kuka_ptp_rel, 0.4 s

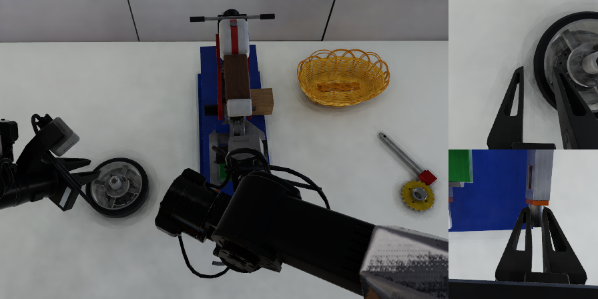R joints 65 121 -105 69 -34 55, 241 -44 115, 56 -20 -81, 5 -96 27, 13. L joints 0 95 -35 -7 -29 33, 314 252 47, 52 -48 -71, -68 -73 1, 28. Camera 37 12 684, 45 1 -89, 2 -100 0

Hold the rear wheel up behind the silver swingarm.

R: GRIP(0.0)
L: PTP_REL {A1 -1.20, A2 2.28, A3 0.62, A4 -3.42, A5 0.62, A6 -0.96}
L: GRIP(27.8)
